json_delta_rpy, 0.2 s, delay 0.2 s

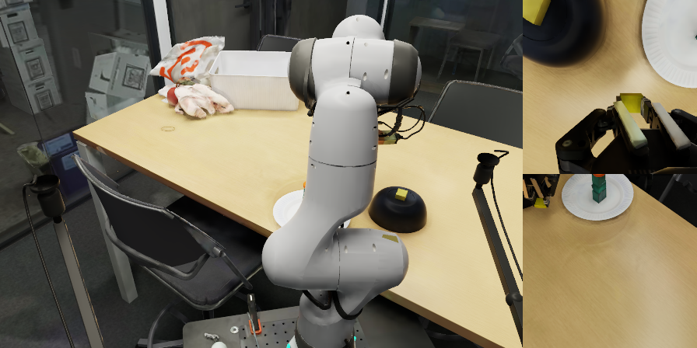R 536 -222 88, 2 1 -100, 7 100 1, 31. Camera -515 197 842, 81 -11 -57, -13 -99 -1

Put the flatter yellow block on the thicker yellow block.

{"arm": {"position": {"x": -19.9, "y": -19.3, "z": 2.6}, "rotation": {"roll": 0.0, "pitch": 0.2, "yaw": -4.8}, "grip": 0.00}}
